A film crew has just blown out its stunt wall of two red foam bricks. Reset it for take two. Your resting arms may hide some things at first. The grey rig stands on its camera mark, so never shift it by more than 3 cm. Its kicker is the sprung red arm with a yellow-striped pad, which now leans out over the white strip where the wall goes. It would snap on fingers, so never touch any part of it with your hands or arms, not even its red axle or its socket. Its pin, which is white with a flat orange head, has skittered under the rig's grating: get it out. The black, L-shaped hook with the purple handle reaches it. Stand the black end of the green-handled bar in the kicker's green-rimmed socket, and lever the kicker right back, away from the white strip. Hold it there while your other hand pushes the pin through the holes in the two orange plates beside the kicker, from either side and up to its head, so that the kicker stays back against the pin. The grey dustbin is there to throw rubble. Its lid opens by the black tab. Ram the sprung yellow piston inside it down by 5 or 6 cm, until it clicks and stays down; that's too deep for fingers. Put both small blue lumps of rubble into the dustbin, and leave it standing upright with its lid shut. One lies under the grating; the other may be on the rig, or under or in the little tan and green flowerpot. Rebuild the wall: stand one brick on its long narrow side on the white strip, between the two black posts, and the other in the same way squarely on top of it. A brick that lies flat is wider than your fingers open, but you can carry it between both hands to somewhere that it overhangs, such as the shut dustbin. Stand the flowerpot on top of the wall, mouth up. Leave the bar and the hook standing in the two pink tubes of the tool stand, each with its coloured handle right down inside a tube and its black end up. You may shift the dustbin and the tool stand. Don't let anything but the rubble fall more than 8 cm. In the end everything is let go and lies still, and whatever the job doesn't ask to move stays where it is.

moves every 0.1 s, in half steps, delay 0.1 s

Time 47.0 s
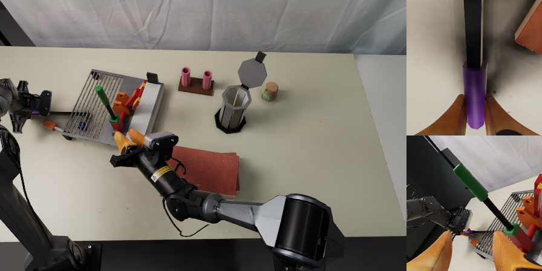C565 R458656322434512575562565544040 L364711362477595522502523403019

L439492496
L441492488496494500490
L442492485496492500490
L439494472498484500490
L436494458498476500490
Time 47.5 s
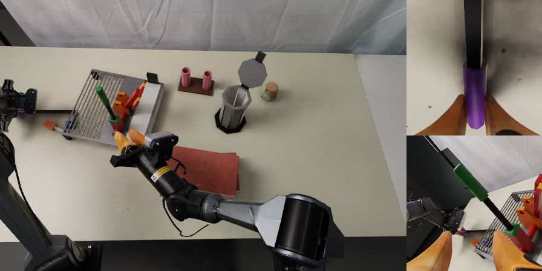C565 R458656322434512575562565544040 L353711362476595521506523403019

L428494443498468498490
L423492435498462500490
L439492446496470500490
L441492445496470502490
L440492443496468502490
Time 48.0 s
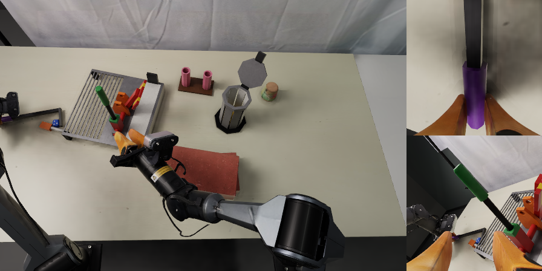C565 R458656322434512575562565544040 L341711354474595516526523406019

L444492441496472502490
L448492437496476502490
L455494428496486502490
L462494419496494502490
L464488421
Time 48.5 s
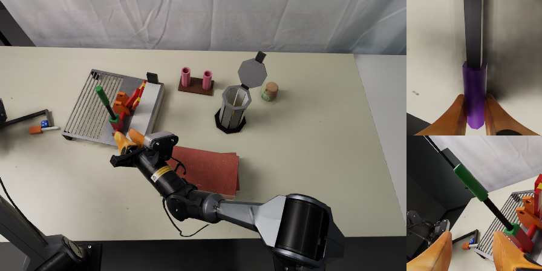C565 R458656322434512575562565544040 L334711344472595511540523411019

L467486425
L475476444
L482466462
L496452476
L504440484502498500490
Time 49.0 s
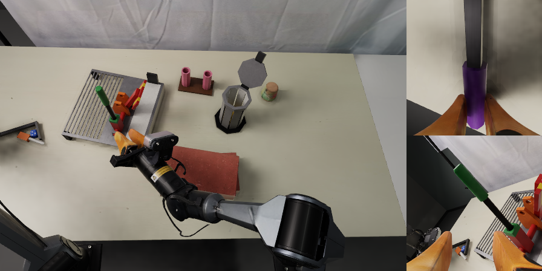C565 R458656322434512575562565544040 L329710333471595510540522411019

L517442484502498498490
L527450485501498494490
L543462486503496488490
L559472488502496484490
L577480489504496478490
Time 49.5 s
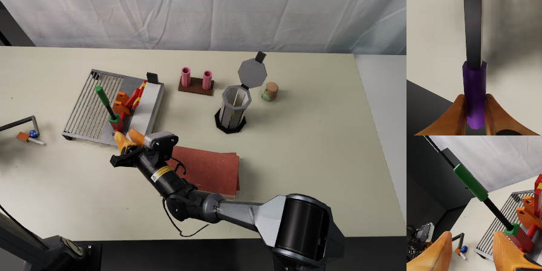C565 R458656322434512575562565544040 L332701332473595513542523412019

L588482492504494474490
L590484491503494472490
L592482491503494472490
L593482489503494472490
L597482489503492470490
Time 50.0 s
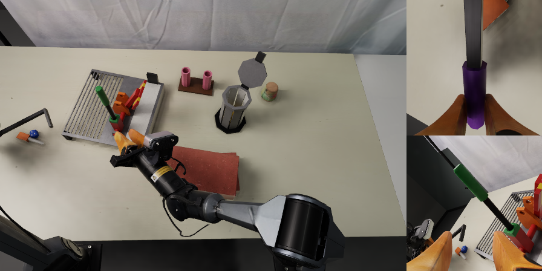C565 R458656322434512575562565544040 L350699332491598516550519416019

L571484489502494478490
L571480489500494478490
L577478487500492478490
L591476483502492474490
L571480485500494480490
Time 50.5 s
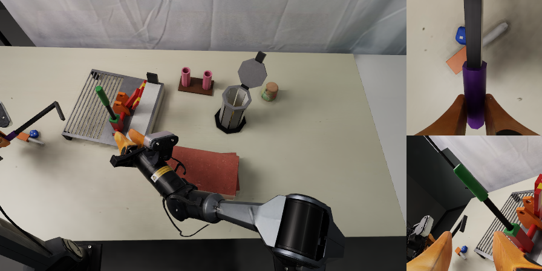C565 R458656322434512575562565544040 L365696331505598518557512419019

L565480486500494482490
L561482484498494482490
L561482482498494482490
L555482485498496484490
L547484485499496486490
